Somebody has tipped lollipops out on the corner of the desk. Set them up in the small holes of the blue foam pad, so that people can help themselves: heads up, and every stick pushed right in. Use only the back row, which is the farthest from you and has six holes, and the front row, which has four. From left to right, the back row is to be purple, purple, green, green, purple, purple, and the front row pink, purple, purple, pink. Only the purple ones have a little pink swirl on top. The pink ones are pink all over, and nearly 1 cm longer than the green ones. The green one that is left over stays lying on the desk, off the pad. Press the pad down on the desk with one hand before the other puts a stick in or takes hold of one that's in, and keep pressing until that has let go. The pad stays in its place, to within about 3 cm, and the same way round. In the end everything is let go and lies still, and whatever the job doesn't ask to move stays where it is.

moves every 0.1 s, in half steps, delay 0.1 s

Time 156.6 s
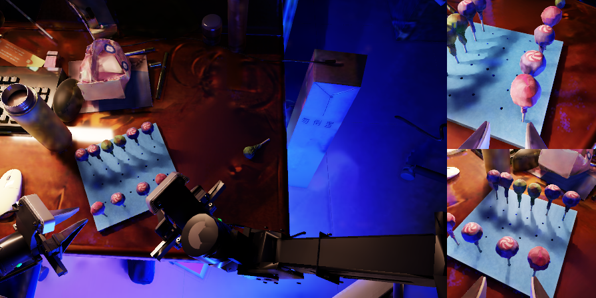C566 R474663301433543560567499575034 L434676296569540561567498425028

hold
hold
hold
hold
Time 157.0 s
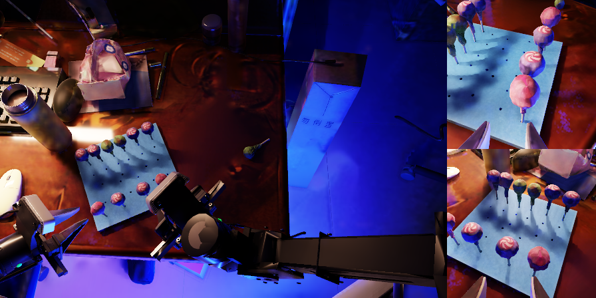C566 R474663301433543560567499575034 L434676296569540561567498425028

hold
hold
hold
hold
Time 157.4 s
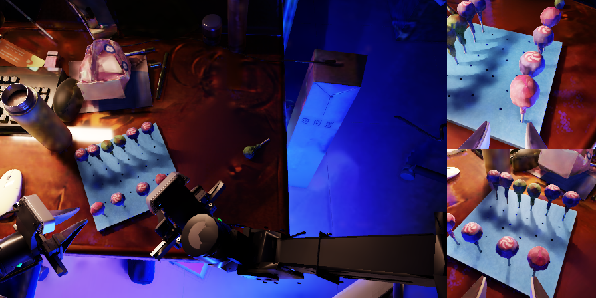C566 R474663301433543560567499575034 L434676296569540561567498425028

hold
hold
hold
hold
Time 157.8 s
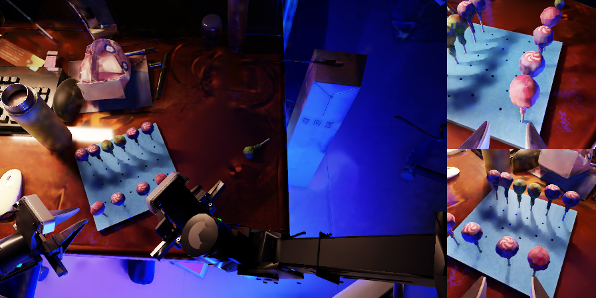C566 R474663301433543560567499575034 L434676296569540561567498425028

done
